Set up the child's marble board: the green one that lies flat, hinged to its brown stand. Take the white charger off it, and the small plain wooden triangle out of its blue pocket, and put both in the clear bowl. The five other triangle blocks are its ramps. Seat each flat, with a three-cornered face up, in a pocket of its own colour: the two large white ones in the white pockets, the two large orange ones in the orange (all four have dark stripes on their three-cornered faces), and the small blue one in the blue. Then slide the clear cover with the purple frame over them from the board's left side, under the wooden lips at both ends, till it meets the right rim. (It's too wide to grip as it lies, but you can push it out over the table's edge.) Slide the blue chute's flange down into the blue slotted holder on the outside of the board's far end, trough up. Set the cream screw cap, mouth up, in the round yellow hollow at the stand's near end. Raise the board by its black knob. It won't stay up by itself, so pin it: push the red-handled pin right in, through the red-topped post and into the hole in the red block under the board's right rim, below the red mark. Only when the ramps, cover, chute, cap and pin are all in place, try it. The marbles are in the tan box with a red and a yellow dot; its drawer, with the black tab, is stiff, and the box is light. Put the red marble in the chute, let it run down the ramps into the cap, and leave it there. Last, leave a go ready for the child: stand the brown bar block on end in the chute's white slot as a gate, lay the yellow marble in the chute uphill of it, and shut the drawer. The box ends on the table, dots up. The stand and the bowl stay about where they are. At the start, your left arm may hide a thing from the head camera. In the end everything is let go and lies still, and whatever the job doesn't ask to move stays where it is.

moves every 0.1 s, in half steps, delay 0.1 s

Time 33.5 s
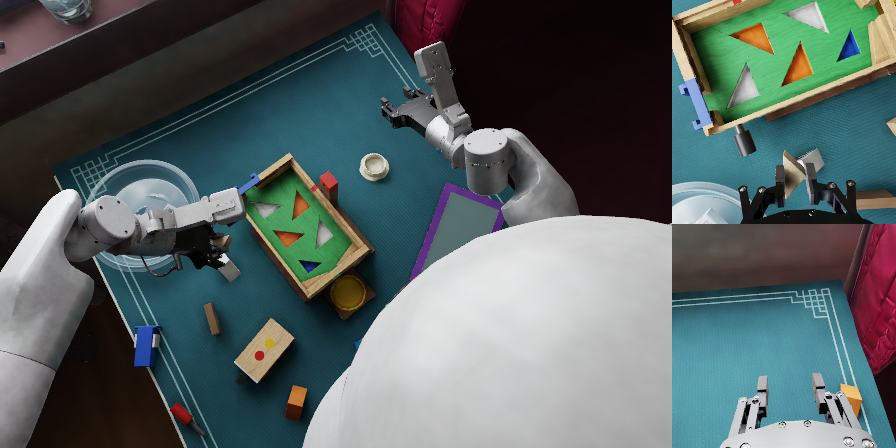C574 R527697367461554575589501546041e603668255 L445706301538591514535500406019e408620218

R527538500500508500500 L429512512500476500490
R530536502501510498500 L429512514498476499490
R530536502500510500500 L429514514498476499490
R528536502500510500500 L430514515500476500490
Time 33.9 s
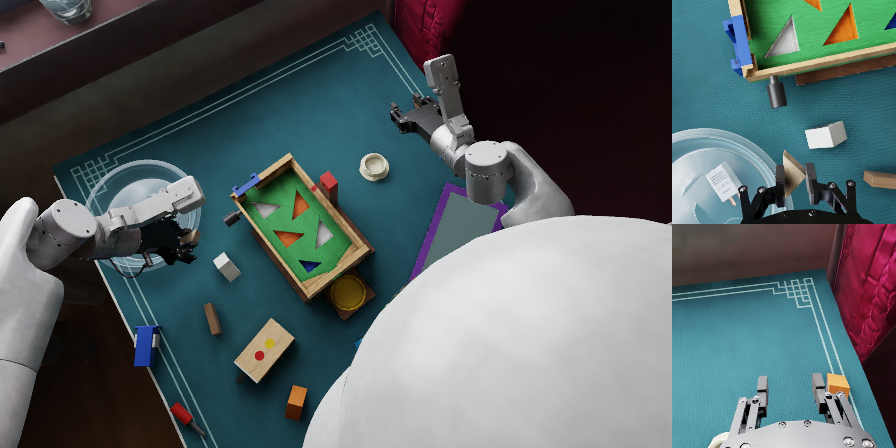C574 R532704368466553578592501540041e603668252 L430708303536591520551499414019e407620216

R528536502500510500500 L433514514500476500490
R526536502502510501500 L433516514500476500490
R529536501503510499500 L431520513500476500490
R529538501500508500500 L431522513500476500490
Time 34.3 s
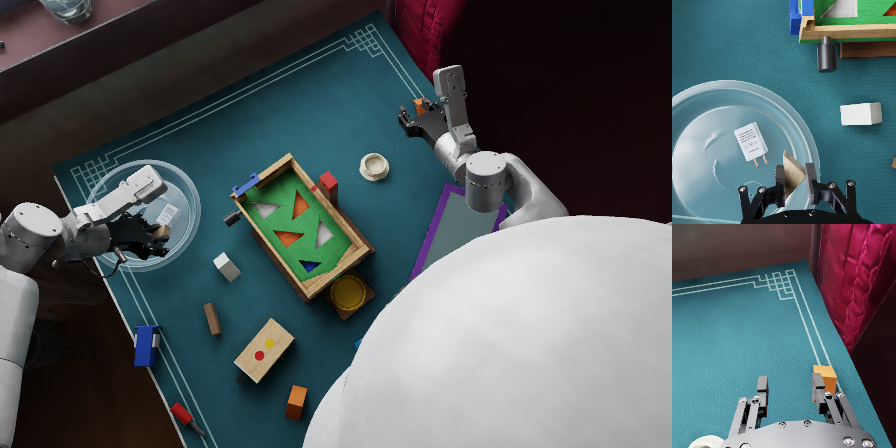C574 R538710369471551581594501533041e602668249 L416711306531591526565500424019e408622217

R529536501500508500500 L436526513500478500490
R526534502500510500500 L444528510500480500490
R522530500500508500500 L454526508498484499490
R518522500500506500500 L463520507498486499490
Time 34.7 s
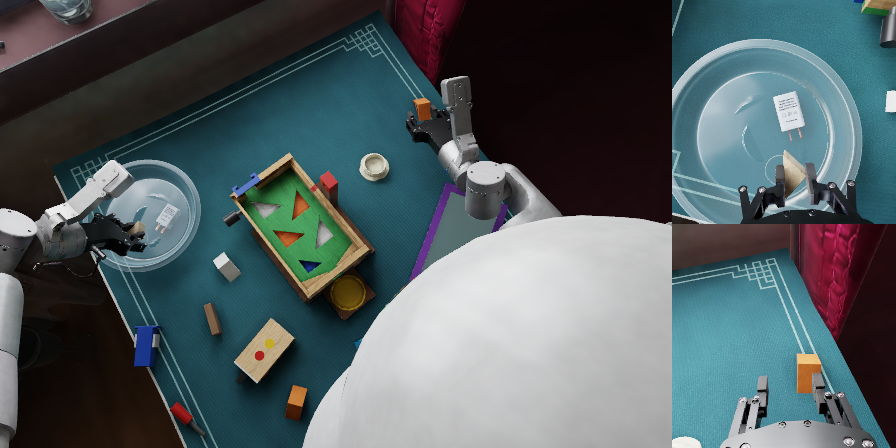C574 R543717369476551583596501528041e601668247 L403716309527591531576500435019e409624220

R517520502500506500500 L479522506500492500490
R515520501 L490526502
R513516500500504500500 L498526499
R511512501501504498500 L498522499
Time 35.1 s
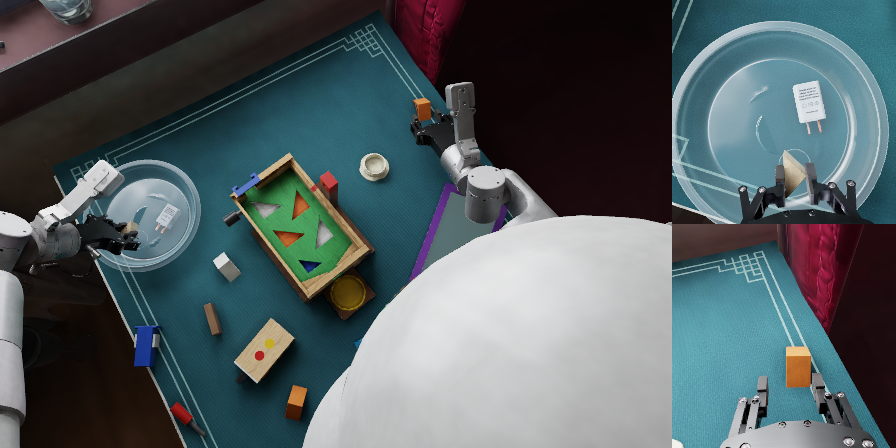C574 R546720369478550584597501525041e600668247 L399720310525591532579500439019e411626223

R511512501501504498500 L498520499500498500490
R508512502 L498520499
R508510502502504501500 L499518497
R507508504 L498518499498498499490
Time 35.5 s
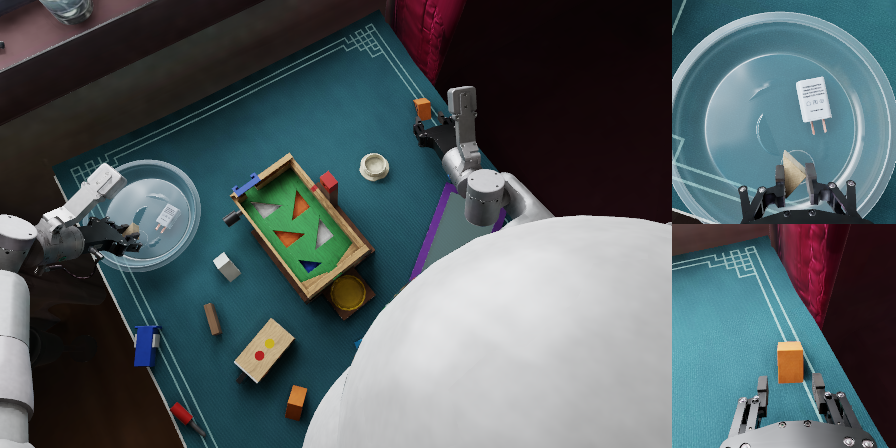C574 R548723369481550584597500522041e600668246 L398723310525591532579500439019e412628224

R504506502 L498512499
L503506499
L501504498
L501504498
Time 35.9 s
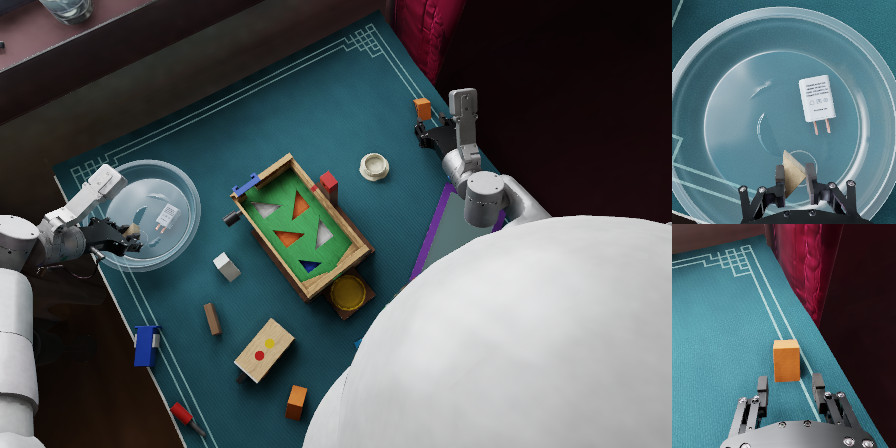C574 R548724370481550585598500521041e599668246 L398725310525591532580499440019e412629225

L504504497
L504504497
L504504497
L501504498
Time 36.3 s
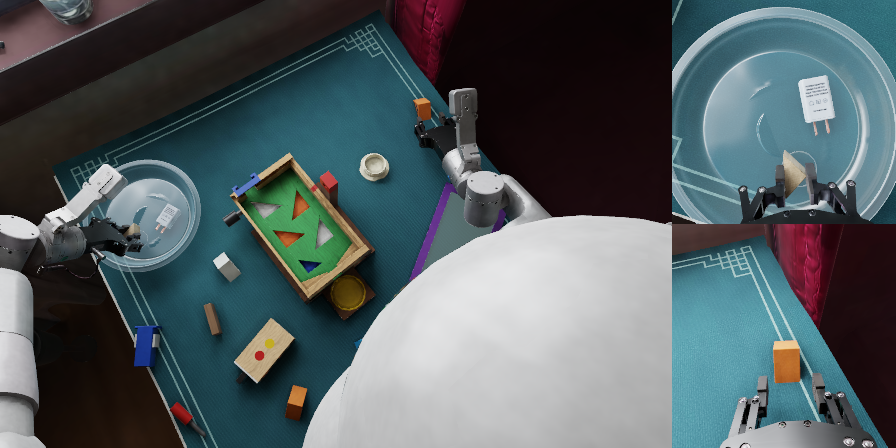C574 R548724370481549585598500521041e599669247 L398725310525591532580499440019e412629225

L501504498
L501504498
L501502498
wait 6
R497508512 L501502498500500500514
R490516524499502502500 L501502498500500500514
R488518534 L500500500500500500510
R487518536
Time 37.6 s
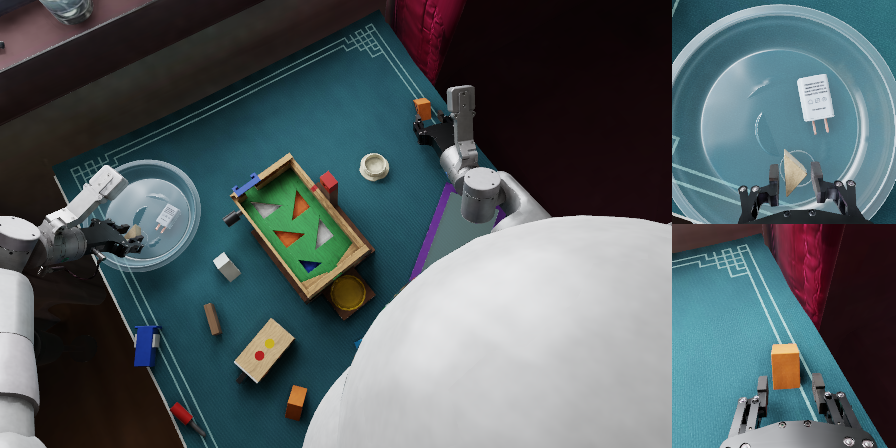C574 R548727374482550585598501520041e597670250 L398725310525591532580499440032e412629225

R489514526 L500478500
R494508517 L500456500
R496504507 L497444505
L498448508
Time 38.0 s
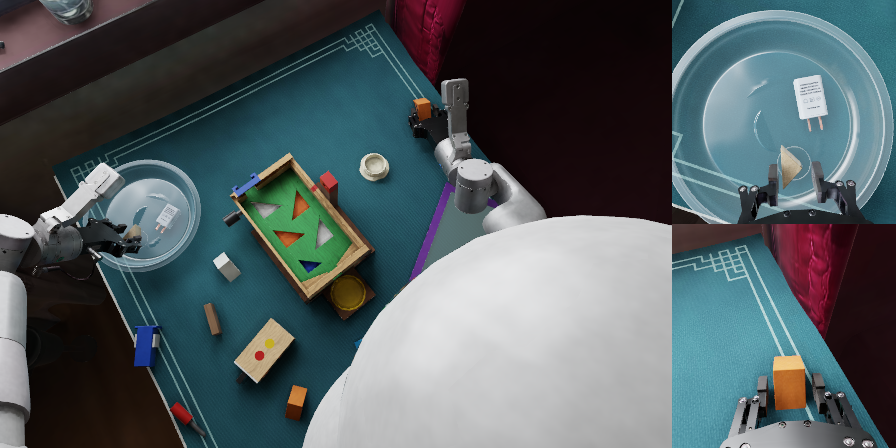C574 R546729378482549585598501520041e595671254 L398720309525592531580498440032e411627223

R497500501500500500477 L497468505
R497500501498500499477 L497486505
R498500499498500499486 L498494504
R499500497500500500492 L500494504
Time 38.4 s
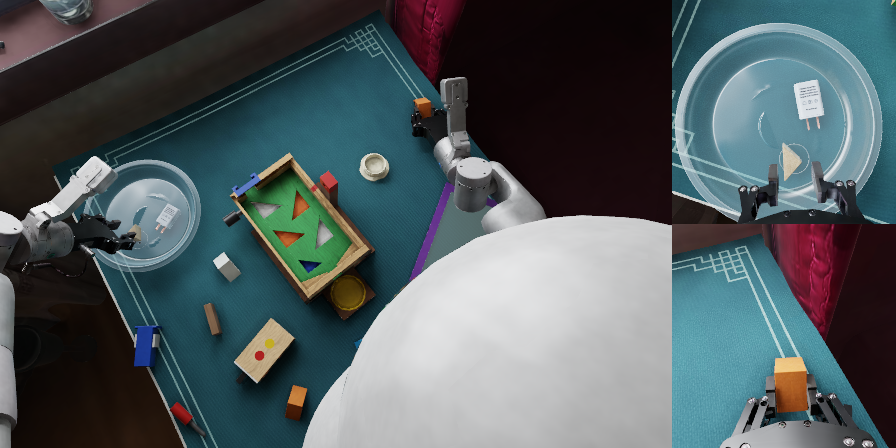C574 R546729378482550585598501520027e594671254 L398716310525591531580499440032e410624222

R501500498500500500492 L500496504
R501502498500500500492 L500496504
R499484497 L498496504
R499470497 L498496504
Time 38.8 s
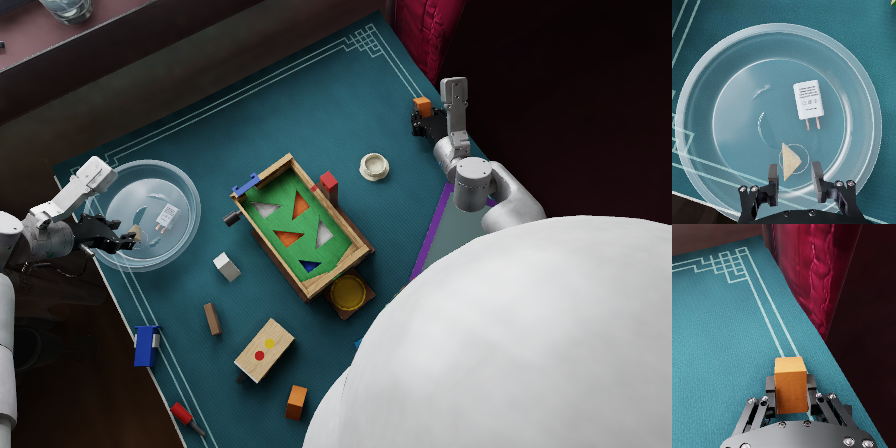C574 R546727378482550585598501520027e595671254 L398716310525592531580499440032e410624222

R503470499 L498496504
R505478498 L498496504
R504480497 L498496504
R504482497 L498496504
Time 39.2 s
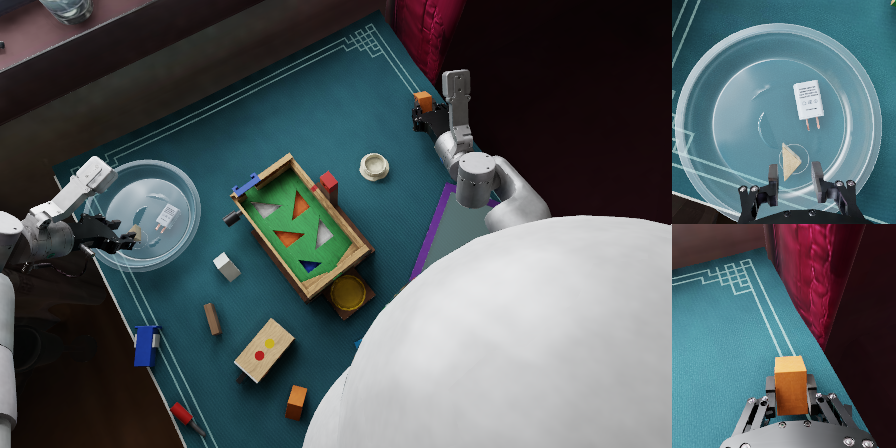C574 R546722378482550585598501520027e595671253 L398716310525591531580499440032e410624222

R504486497 L499496502
R505488498
R503486499
R503486499
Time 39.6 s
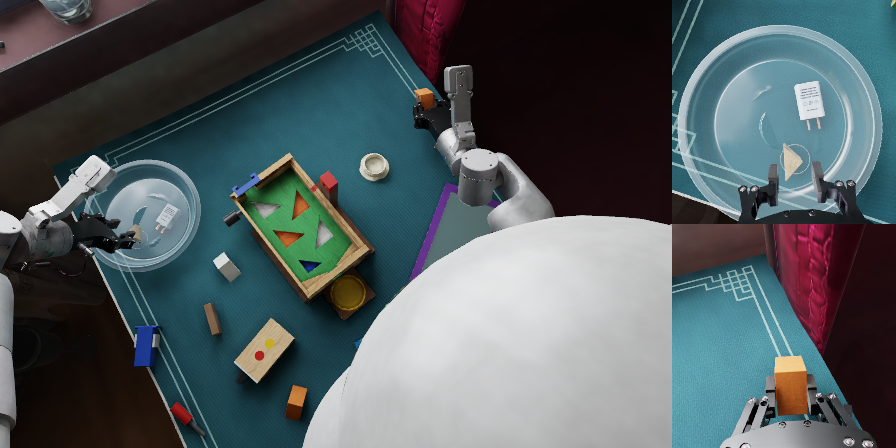C574 R546719378482550585598501520027e596671253 L398715310525591532580499440032e410624222

R503490499
R505498498
R504500497
R504502497
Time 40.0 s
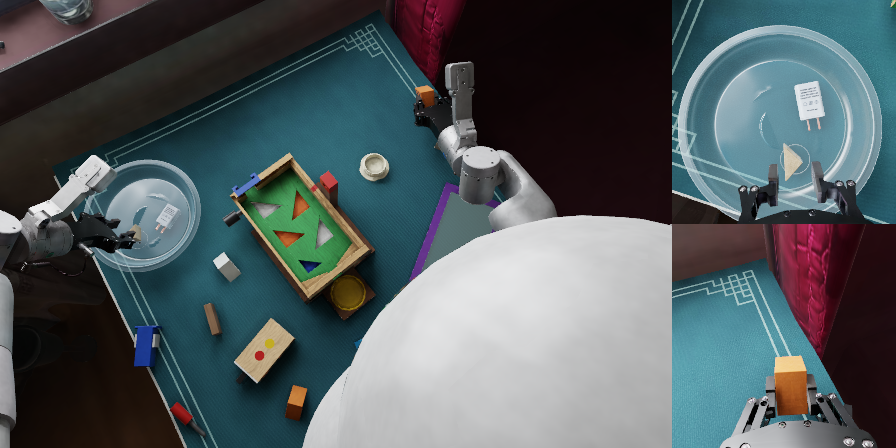C574 R546717378482549585598501520027e597670252 L398715310525591532580499440032e409624221

hold
R504502497
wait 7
R484486488507490490490 L518490504500506500507
R466470474513478482490 L537480507501512498507
R457468465515474478490 L544476506501516498500
R459468465515474478490 L541476502500516500500
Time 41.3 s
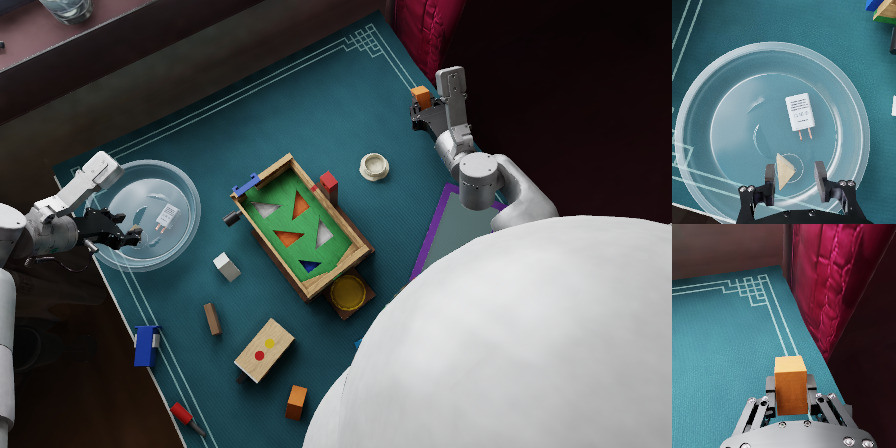C574 R542713375478546586595491529027e600669252 L403712311527591531576499435038e409623221

R458470464515474478490 L542476505501516498500
R457472465515474478490 L544476506501516498500
R457476465515474478490 L543476503501516498500
R459476466515474478490 L543476503501516498500
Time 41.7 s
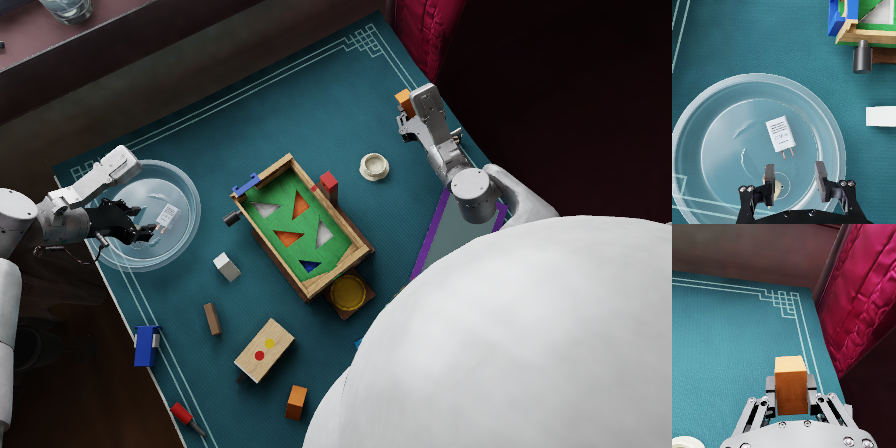C574 R533707368469540586586472544027e607666253 L412707312532590528569499427038e409621221

R459478465515476478490 L542478505501516498500
R457478465515474478490 L544476506501518498500
R457478465515474478490 L546476507500518500500
R459478466516474477490 L544476506500516500500
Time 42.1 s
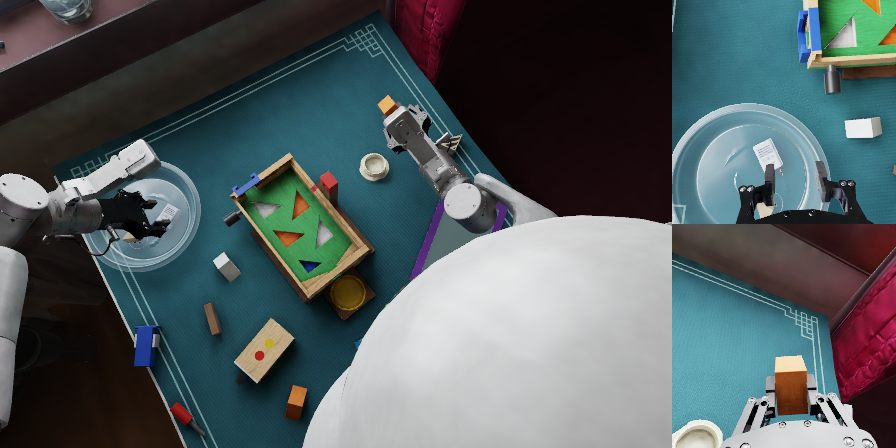C574 R525702361460536584571453553027e613662256 L420702314536590525560499420038e408619222

R457478465515474478490 L544476506499516497500
R456476467517474479490 L544476506499516497500
R454474466519476480490 L546476507501516498500
R454476466519476480490 L545478504501516498500
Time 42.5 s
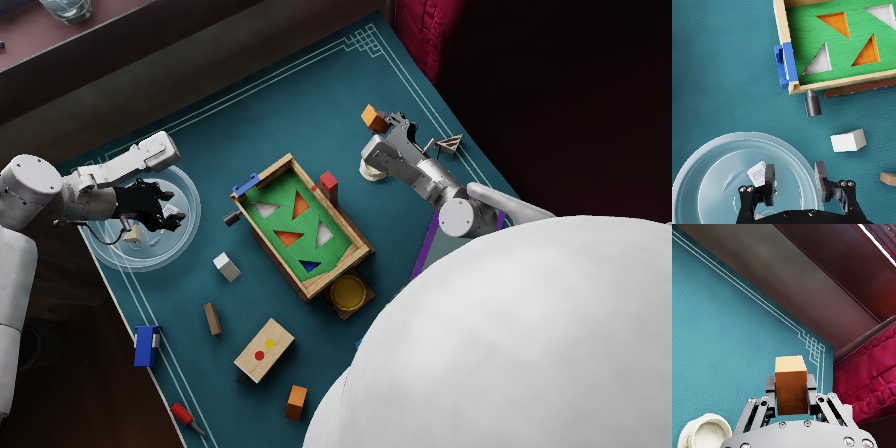C574 R516697354451533580551436558027e618659262 L429696315540589521550498414038e409617225

R453476468519476480490 L545478504501518498500
R453474468519476480490 L544476506501518498500e503474521
R453474468520476481490 L544476506501516498500e502472523
R454474466522476482490 L539476506500516500500
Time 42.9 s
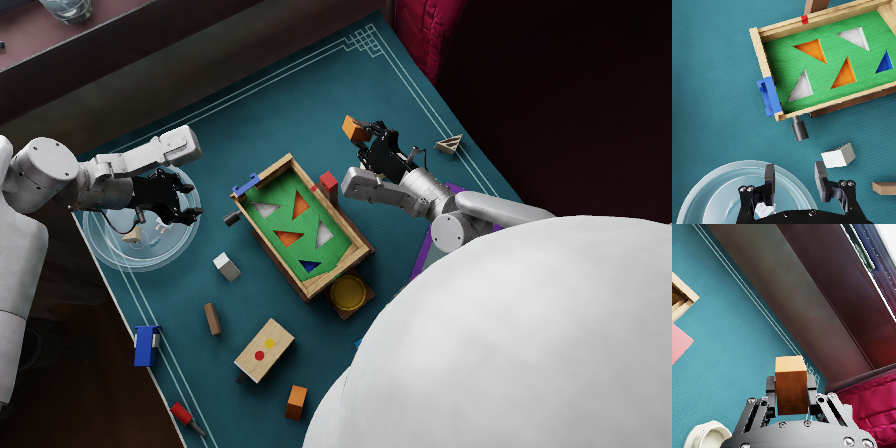C574 R506692345441531575528421554027e620657270 L439690317543588517539499408038e409614229

R452474466522476482490 L545476504500516500500
R452474466522476482490 L544476506501516498500
R453474468521476484490 L544476506501516498500
R453474468523476485490 L544476506501516498500e508474529
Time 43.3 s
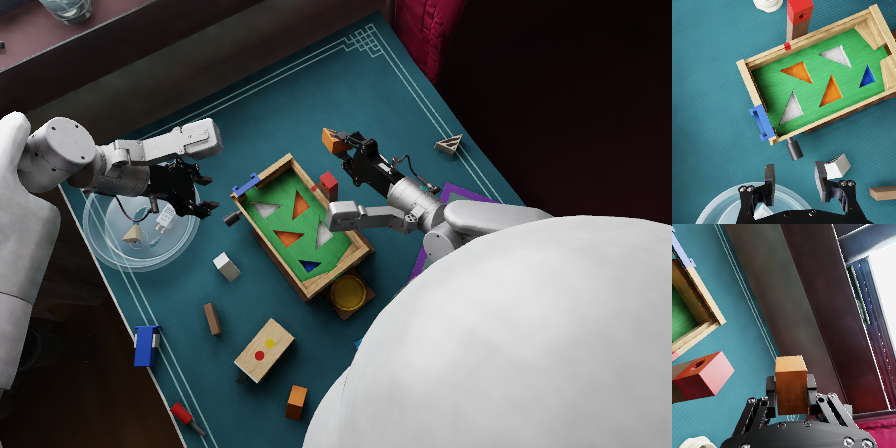C574 R498689339434528569510411545027e619656277 L447686317546588513529499404038e410611232

R453476468524478483490 L546474507501518498500e510468529
R454478466524478483490 L539476506500516500500
R451476467523476485490 L542476505500516500500
R453480468523478485490 L542476505500516500500
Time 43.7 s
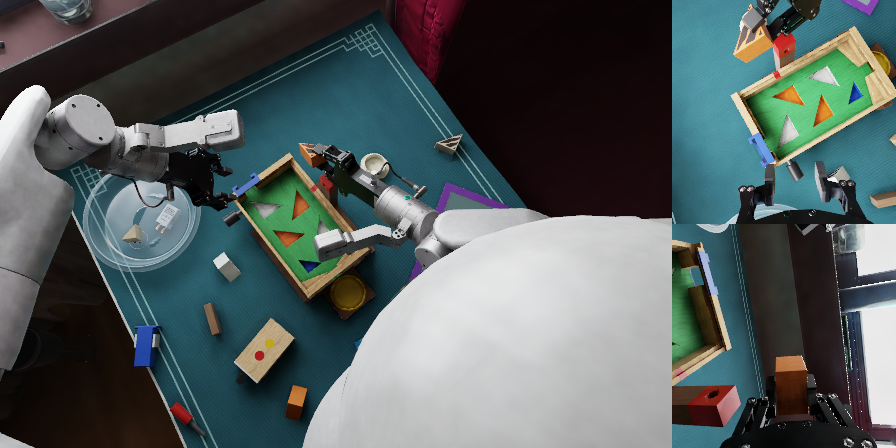C574 R489685331426526562491405530027e617655284 L456680319548587508518499402038e412607237

R470484483515488492490 L527486504501510498500
R474488485512488493490 L522488504501508498500e509474518
R470490479514486489490 L525486503498510499500e512466521
R470490479514486489490 L521484503499510502500
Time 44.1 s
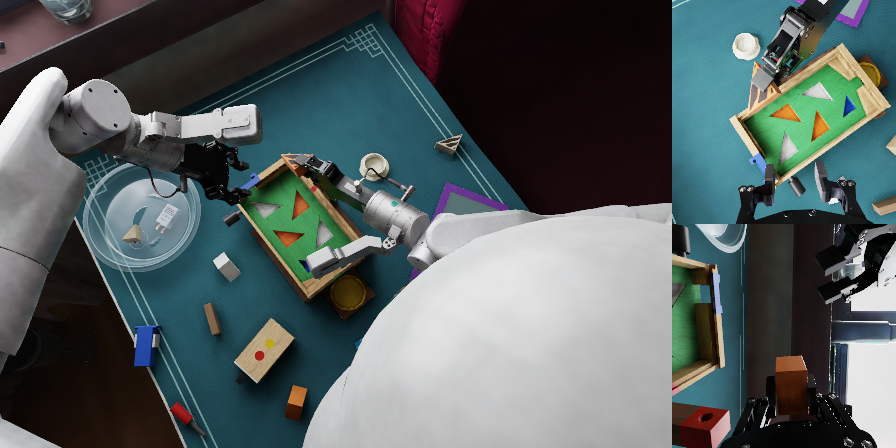C574 R483683326422526557480404517027e614655290 L462677320550587504510499401038e413604241

R481490489509492495490 L513492502
R483492489506492496490 L511496501500504500500
R482494487507492495490 L513494500500506500500e507476512
R483492489508492497490 L515492501501506498500e509472513
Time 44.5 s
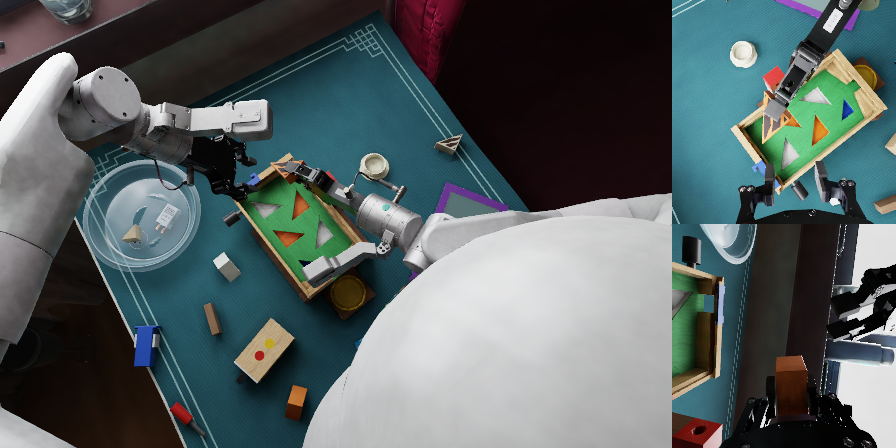C574 R479682323420527553474404509027e612655293 L466675320550587502506499400038e415601244

R485494490506494496490 L508496502499504502500
R487498491507494495490 L508498502499504502500
R485494490506494496490 L509496500500504500500
R485496490506494496490 L509494500500504500500
